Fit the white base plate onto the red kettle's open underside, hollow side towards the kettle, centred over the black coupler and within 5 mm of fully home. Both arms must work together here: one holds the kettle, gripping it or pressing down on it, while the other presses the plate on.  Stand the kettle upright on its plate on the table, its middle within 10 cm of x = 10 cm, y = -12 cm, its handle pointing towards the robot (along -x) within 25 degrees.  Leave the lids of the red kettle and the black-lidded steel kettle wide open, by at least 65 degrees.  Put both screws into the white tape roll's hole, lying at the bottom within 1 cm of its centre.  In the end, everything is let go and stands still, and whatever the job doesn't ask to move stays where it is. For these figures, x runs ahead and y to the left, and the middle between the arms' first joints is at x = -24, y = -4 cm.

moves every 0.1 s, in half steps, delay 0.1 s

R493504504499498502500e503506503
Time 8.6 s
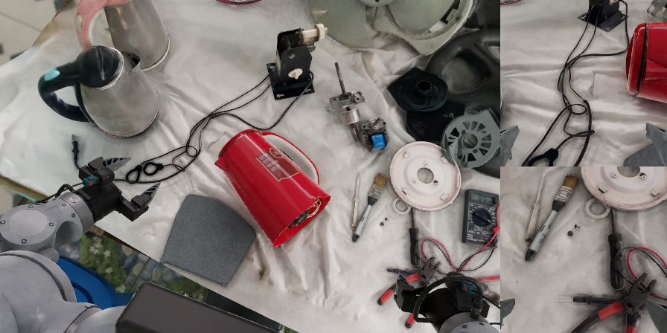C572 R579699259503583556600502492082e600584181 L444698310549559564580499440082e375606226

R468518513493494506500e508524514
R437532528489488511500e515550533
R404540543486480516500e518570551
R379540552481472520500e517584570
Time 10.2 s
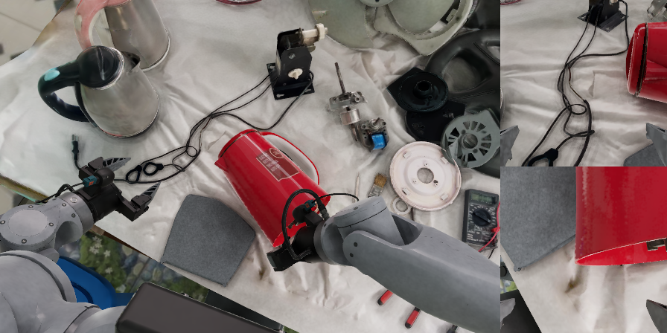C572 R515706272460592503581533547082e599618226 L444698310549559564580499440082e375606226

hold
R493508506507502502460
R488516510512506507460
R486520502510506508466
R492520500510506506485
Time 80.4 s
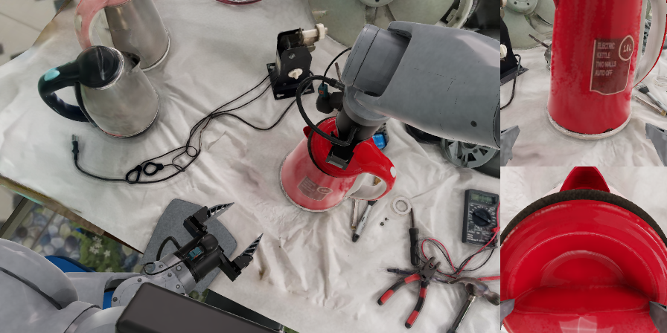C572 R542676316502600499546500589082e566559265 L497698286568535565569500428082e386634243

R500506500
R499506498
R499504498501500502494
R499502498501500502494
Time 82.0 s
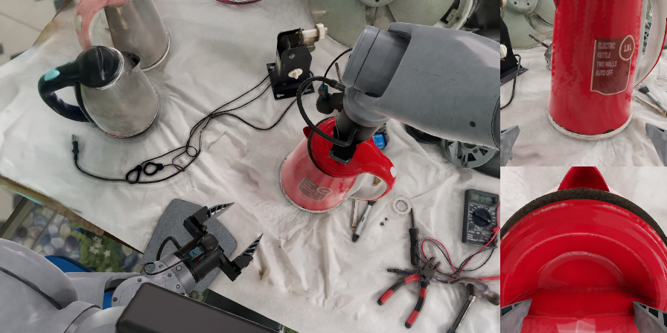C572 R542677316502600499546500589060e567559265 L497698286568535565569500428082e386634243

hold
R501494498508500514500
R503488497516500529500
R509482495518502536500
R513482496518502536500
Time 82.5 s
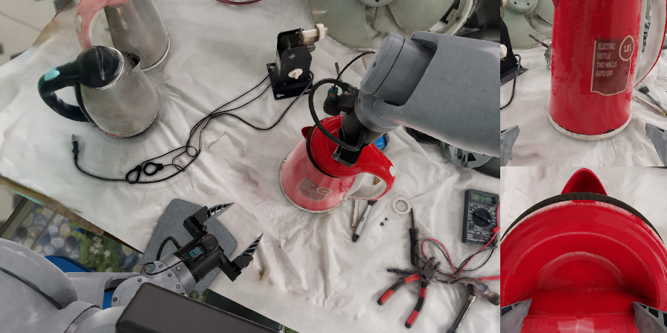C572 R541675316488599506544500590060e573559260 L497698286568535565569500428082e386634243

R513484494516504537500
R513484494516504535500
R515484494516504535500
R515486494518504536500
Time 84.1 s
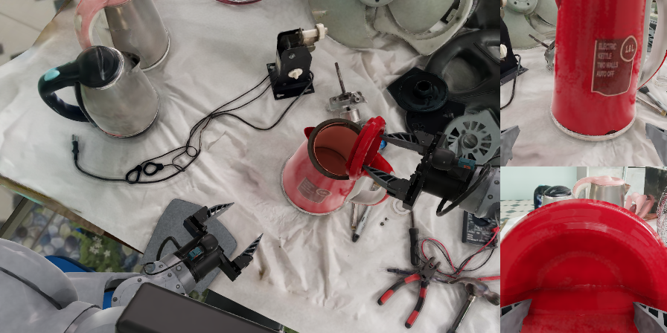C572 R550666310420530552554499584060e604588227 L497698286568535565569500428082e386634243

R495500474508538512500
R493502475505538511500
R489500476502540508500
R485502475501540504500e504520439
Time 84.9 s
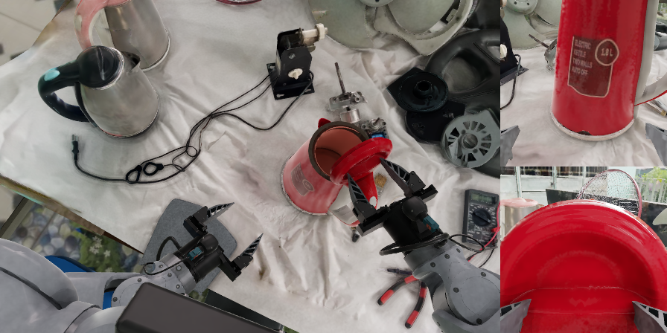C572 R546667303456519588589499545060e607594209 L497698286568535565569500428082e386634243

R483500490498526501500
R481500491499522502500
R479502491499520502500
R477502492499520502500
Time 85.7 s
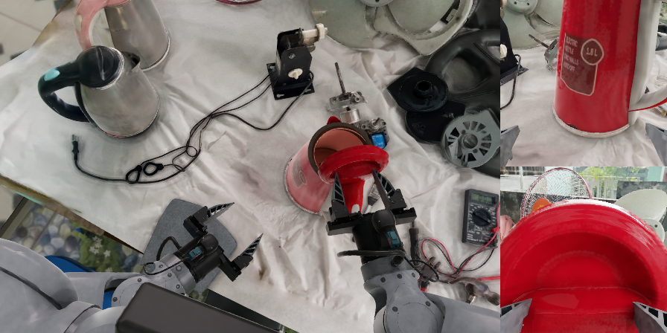C572 R542667301486519597599499514060e605601218 L497698286568535565569500428082e386634243

R482502495501512502500
R482500497499510502500
R484502496499510502500
R486500495499508502500
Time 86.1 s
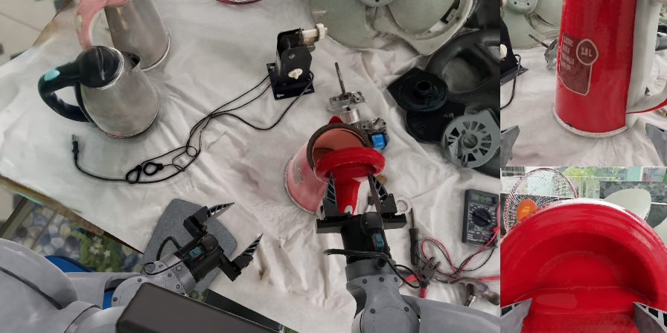C572 R541667301496519598600499505060e604606223 L497698286568535565569500428082e386634243

R486502495498506501500
R489500497500506500500
R489500499501506502500e494528493
R489500499499506502500e494530487
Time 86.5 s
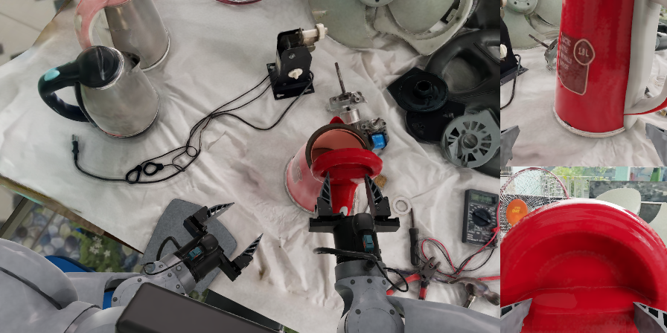C572 R539667301501519598600499499060e602610226 L497698286568535565569500428082e386634243

R491502496499508502500
R491500498501508502500
R489500499500508500500
R489500499500508500500e490532488
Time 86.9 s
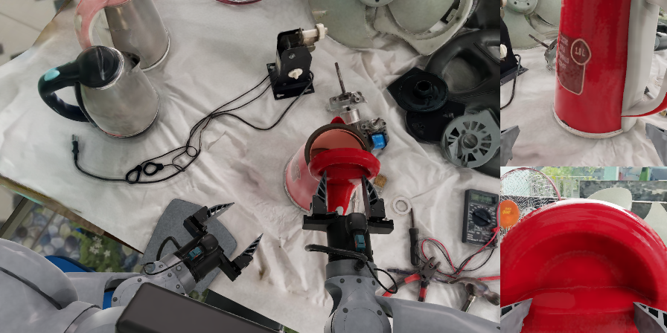C572 R538667301507519598600499493060e600615225 L497698286568535565569500428082e386634243

R489500499501506502500e492536477
R493502496499508502500
R495502497498508501500
R496500499
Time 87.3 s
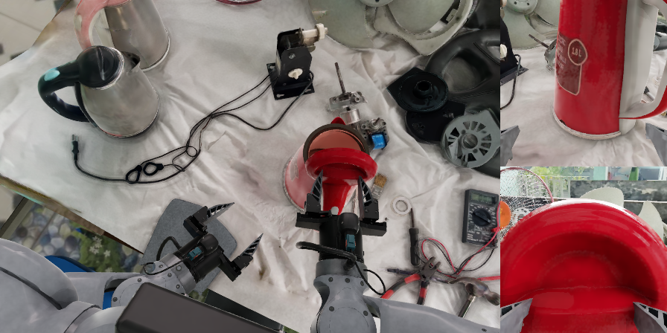C572 R537667300512519597599499488060e599620224 L497698286568535565569500428082e386634243

Re498510484
Re499508482
hold
hold
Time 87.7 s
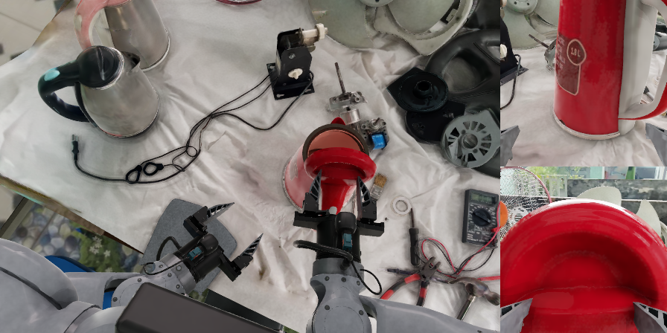C572 R536667301513520597599499487060e598622223 L497698286568535565569500428082e386634243

hold
hold
R499502496
R498502494
R499502496500500500514
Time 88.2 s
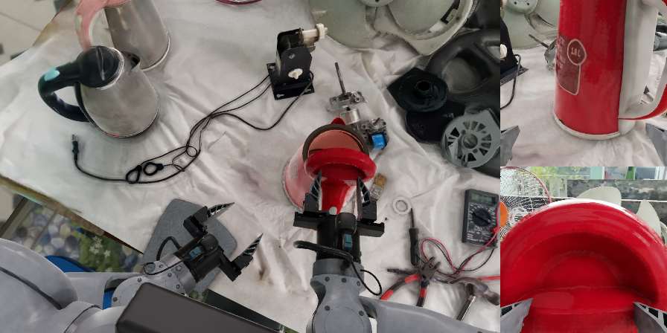C572 R536667300513519597599499487060e598622222 L497698286568535565569500428082e386634243

R499502498500500500514e498508484
R500502500500500500509e500508485
R504502499
R504500499
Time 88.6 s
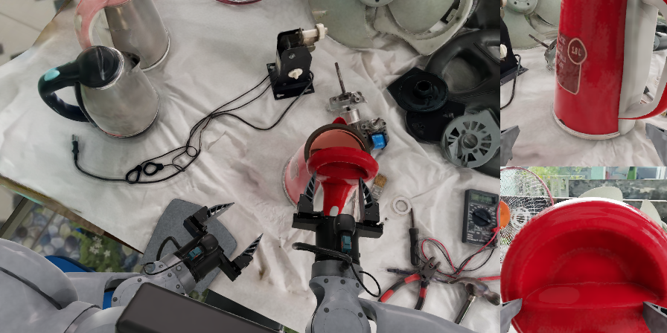C572 R536667300513519597599500487073e598623220 L497698286568535565569500428082e386634243

hold
R503498489500490500500
R502496477500478500500
R512496476499478498500
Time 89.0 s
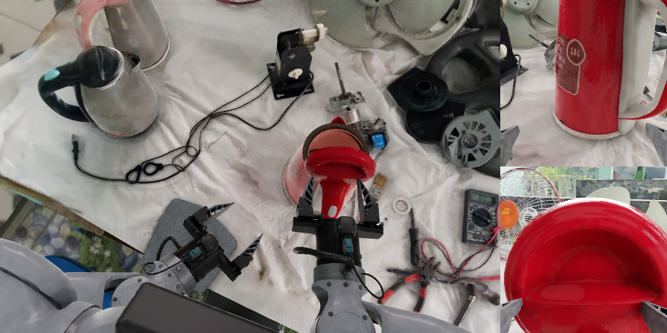C572 R535666298506519598600501493073e599620218 L497698286568535565569500428082e386634243

R518494476499478496500
R518490476501478498500
R521490478501482498500
R522488483501490498494
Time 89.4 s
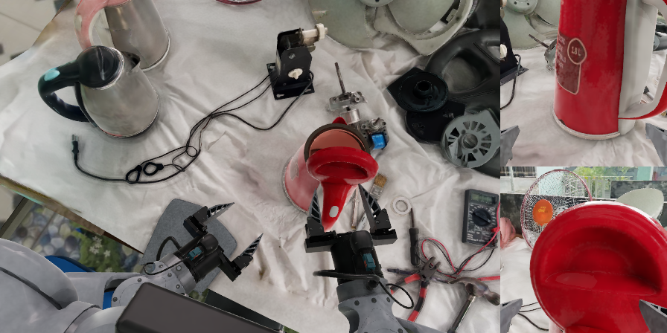C572 R535665293488519597599500512073e604610207 L497698286568535565569500428082e386634243

R525482485504496499494
R520478484506496498488
R520480484504496499488
R523480485504496501488
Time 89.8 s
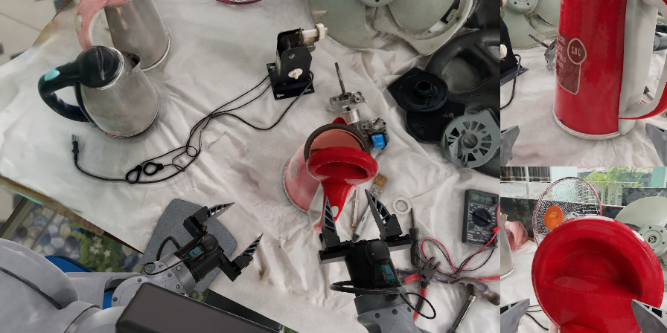C572 R538662290482517597598500518061e605603199 L497698286568535565569500428082e386634243

R523480485506498500488
R522480483506498498488
R517486487504498499488
R513492494502500499488
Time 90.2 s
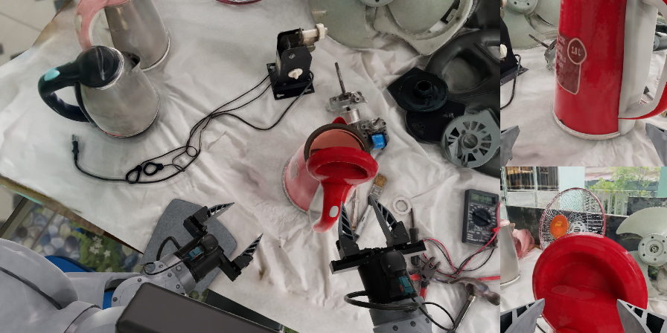C572 R541658286479513597598500521043e604598192 L497698286568535565569500428082e386634243

R506498500500500500488
R504500501500500500490
R502498501500502500494
hold
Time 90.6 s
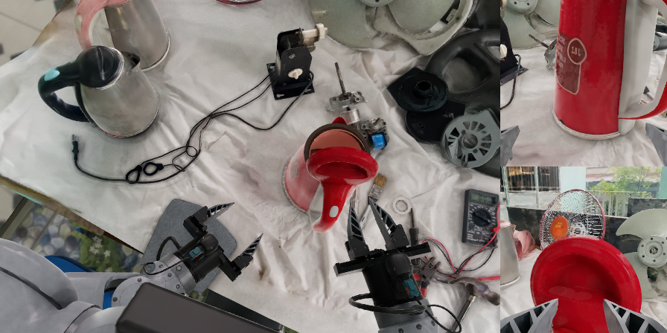C572 R542657286479513597598500522027e604597190 L497698286568535565569500428082e386634243

hold
hold
hold
L499500502501502502500e497496505
L492502508499508504500e492488523
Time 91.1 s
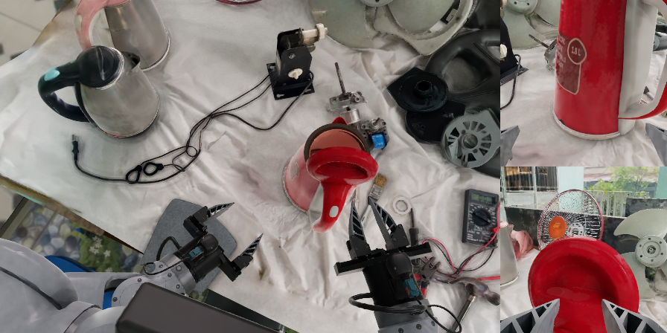C572 R542657286479513597598500521026e604597190 L497698286568535564569500428082e386633244

L484504519498514507500e484472546
L474504532499518511500e478456564
L462502542498522515500e475438575
L446498552495522520500e474416578
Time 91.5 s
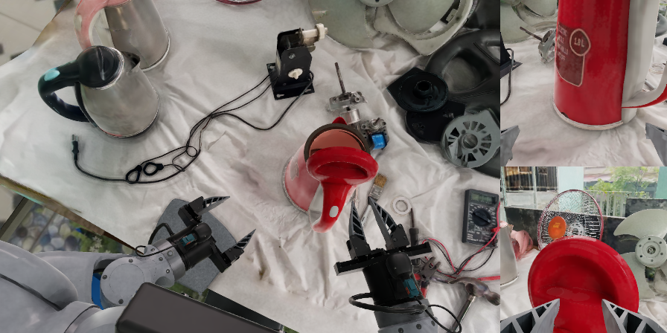C572 R542657286479513597598500521026e604597190 L493700290572541556561501421082e383626252

L430490563496520522500e474400571
L418480570496514524500e479386558
L408470573495508526500e482378540
L405458570494502522500e487378520
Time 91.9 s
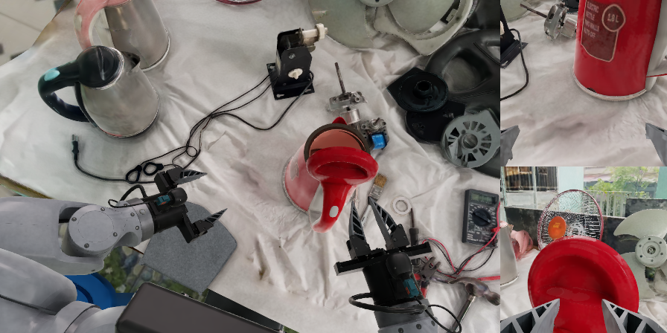C572 R542657286479513597598500521026e604597190 L479698301570556544551504414082e378607265

L406450565495498520500e490382503
L415446559497494518500e494396487
L428448547497492511500e499416480
L447458533498492507500e500438479
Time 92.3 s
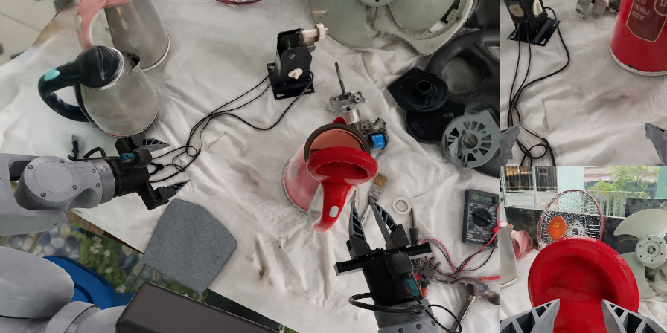C572 R542657286479513597598500521026e604597190 L461689313562566542552506415082e376585266

L467474522499494504500e500464485
L488488508e500486494
L498496501
hold
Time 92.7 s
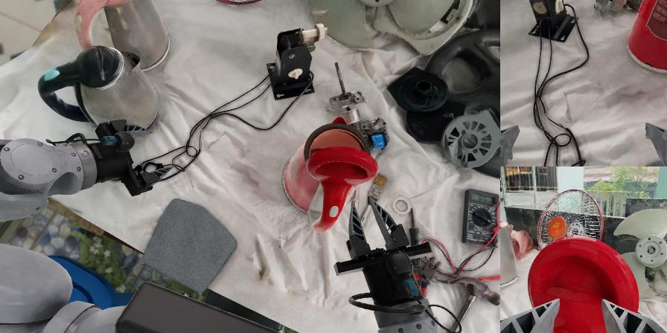C572 R542657286479513597598500521026e604597190 L455685316558568544555507416082e376578263

hold
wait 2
L488504501499498502500e500496500
L454516505496498509500e504484501
L408528511491496519500e509466502
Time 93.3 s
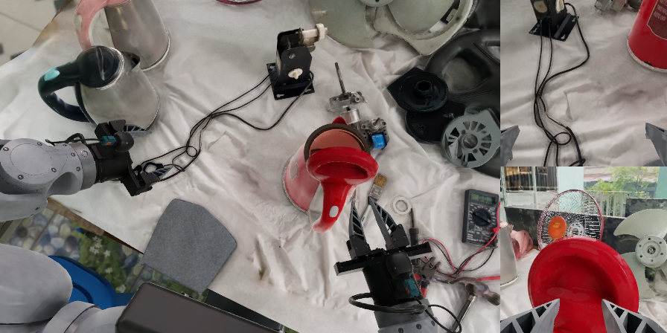C572 R542657286479513597598500521026e604597190 L453685316557569543555507417082e376576263

L360530518487494528500e516448506
L328522523485494535500e527434513
L307506530484494540500e538426525
L306482541483496542500e552422539
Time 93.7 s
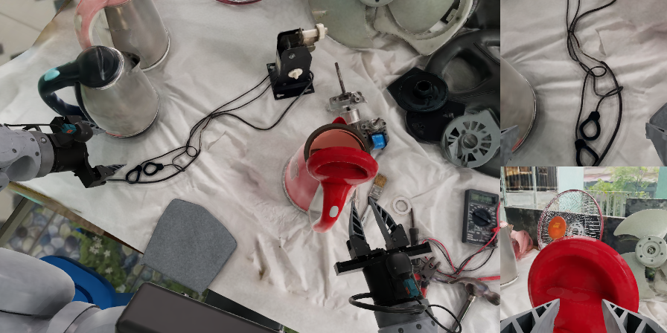C572 R542657286479513597598500521026e604597190 L425690320541583537557509418082e381566266

L320458554483502542500e567426554
L351438570484508540500e579434567
L397426584485512535500e592448576
L450426597486518531500e600466583
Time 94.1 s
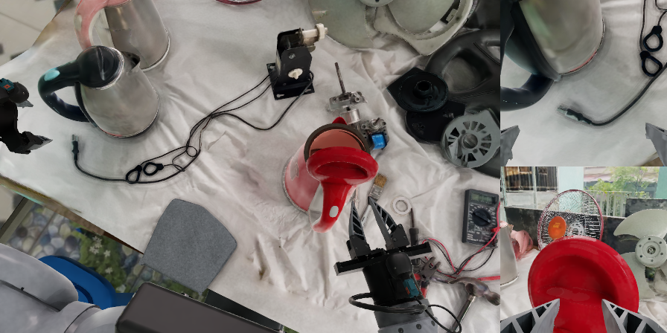C572 R542657286479513597598500521026e604597190 L393680331517595525553513416082e394553276

L501440601486522525500e604484585
L547460595484526517500e604504583
L581480582482528511500e600518576
L597498567485526506500e590528564
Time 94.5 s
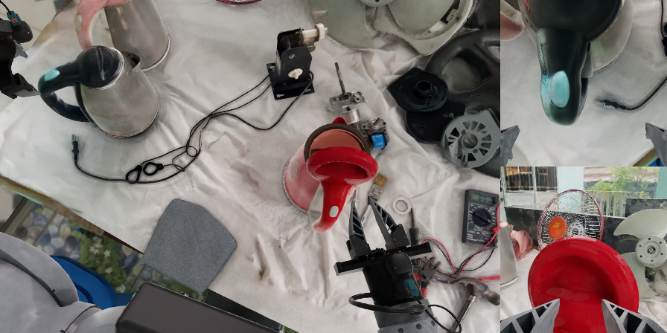C572 R542657286479513597598500521026e604597190 L396669350507599512538509408082e414549292

L598512546486522502500e574530550
L580516526487518499500e555528535
L549514513492512500500e533520522
L520508505e513508509
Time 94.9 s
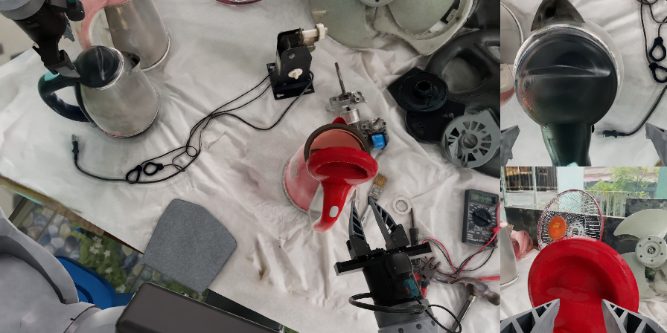C572 R542657286479513597598500521026e604597190 L413670358507600502524501403082e427554301

L504504501
hold
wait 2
L504510505500496500500
L505518509500492500500
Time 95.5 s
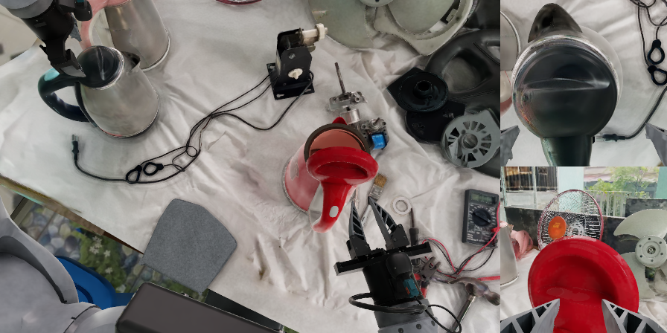C572 R542657286479513597598500521026e604597190 L415671359507600502523500403082e429555302

L505520509500492500500
L503518510500492500500
L503516510500492500500
L502516508500494500500
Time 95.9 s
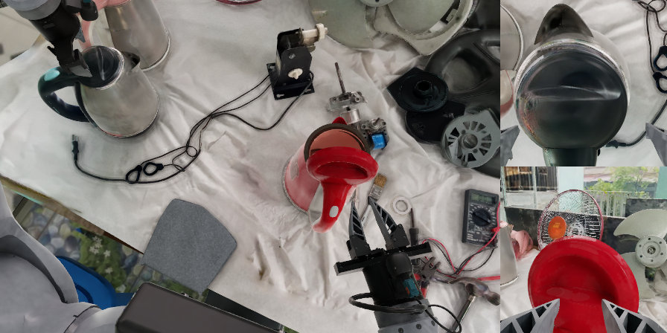C572 R542657286479513597598500521026e604597190 L416674360506600502529500404082e429558304

L502514506502494499500
L502514506502494499500
L501510504
L501510502
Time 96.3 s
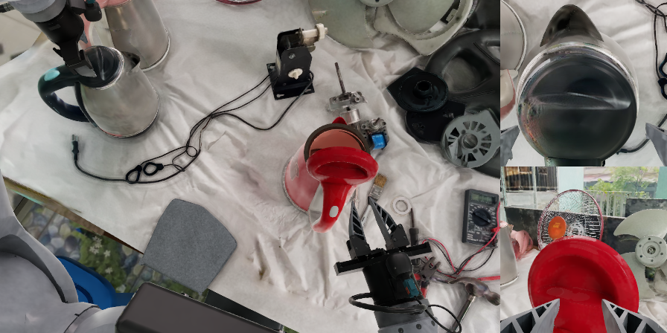C572 R542657286479513597598500521026e604597190 L416677362506600502532500405082e429560305

L501510502
L501510502500498500500
L499510504
L499512504
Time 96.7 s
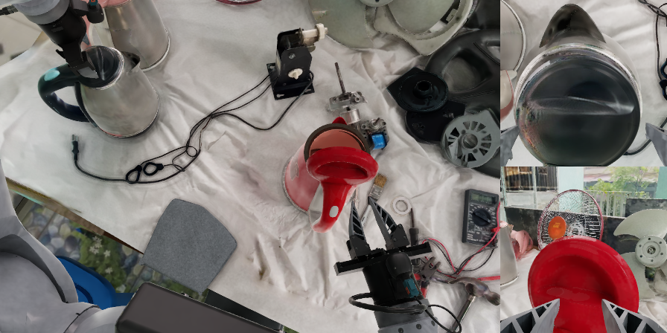C572 R542657286479513597598500521026e604597190 L417678362506600502533500406082e429562306

L501510502499498498500
L500510500
L498510501
L498512501
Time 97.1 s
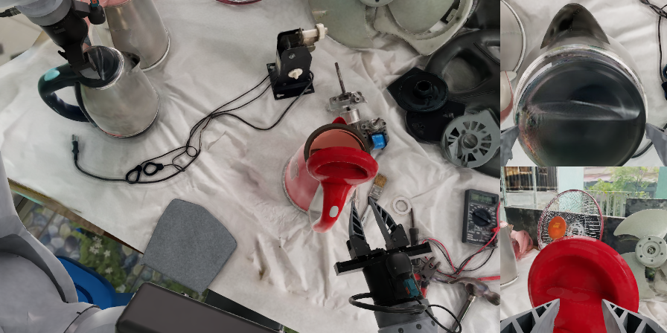C572 R542657286479513597598500521026e604597190 L417680362507600502533500406082e429563306

L500512500
L500510500
L500506500502498499494
L499504502502498499494
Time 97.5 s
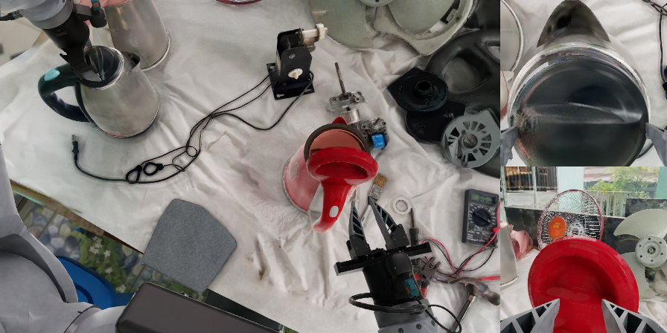C572 R542657286479513597598500521026e604597190 L417682362507600502534500406081e429565307

L500502500500500500488
L500500500500500500488
L500500500500500500488
L500500500500500500488
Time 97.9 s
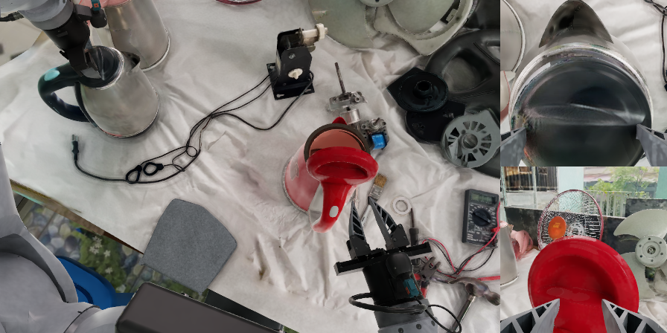C572 R542657286479513597598500521026e604597190 L417682363507600502534500406066e429565307

L498500501500500500488
L498500499500500500488
L498500499500500500488
L498500499500500500494
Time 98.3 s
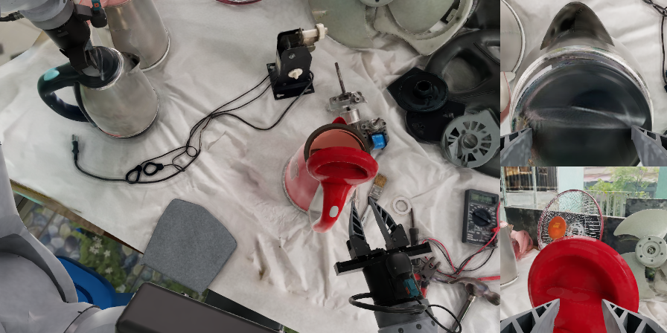C572 R542657286479513597598500521026e604597190 L417682363507600503534500406060e429565307

L498500499500500500494
L498500499500500500494
L498500499500500500504
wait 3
L498496501505500486500
L498492501511500472500
